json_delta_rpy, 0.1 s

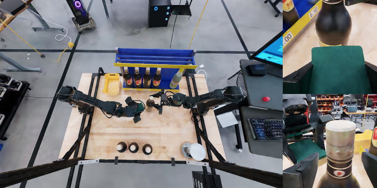R 31 -52 200, 15 98 -13, 99 -15 1, 53. L -13 19 153, 37 -71 -60, -90 -44 -3, 51. Camera -252 7 929, 41 1 -91, 2 -100 0

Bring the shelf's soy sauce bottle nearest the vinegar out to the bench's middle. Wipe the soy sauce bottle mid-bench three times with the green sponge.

{"right": {"position": {"x": -0.3, "y": -0.2, "z": -0.5}, "rotation": {"roll": -0.7, "pitch": 0.4, "yaw": 3.6}, "grip": 0.68}, "left": {"grip": 0.11}}
